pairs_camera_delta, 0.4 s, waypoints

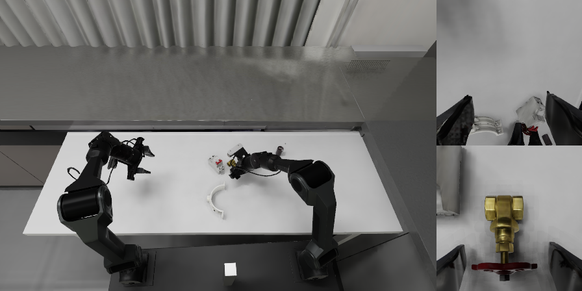R 91 100 1062, -30 21 93, 76 -54 37, 70. L -274 73 920, 40 36 84, 14 -93 33, 63. Camera 956, 1 -57 -82

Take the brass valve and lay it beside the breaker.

R: position x=+10 y=-13 z=-43 rotation rx=-0.2 ry=+0.0 rz=-0.1 grip=+3 | L: position x=+0 y=+0 z=+0 rotation rx=+0.1 ry=+0.0 rz=+0.0 grip=+1
